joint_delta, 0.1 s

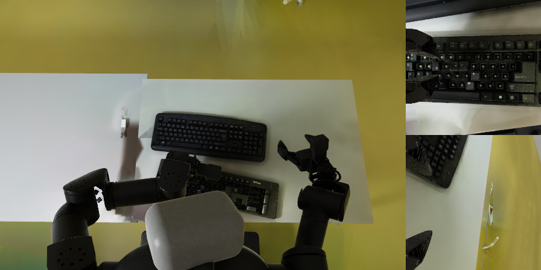R joints 7 -8 -19 -115 11 46 43, 479 -343 121, 77 21 -59, 25 -97 -2, 92. L joints -44 25 -85 -106 -41 70 -82, 338 53 45, 0 0 -100, -98 21 0, 29. Camera 69 -24 1301, 33 1 -94, 1 -100 -1

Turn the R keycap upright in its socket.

L508503507508504489509501
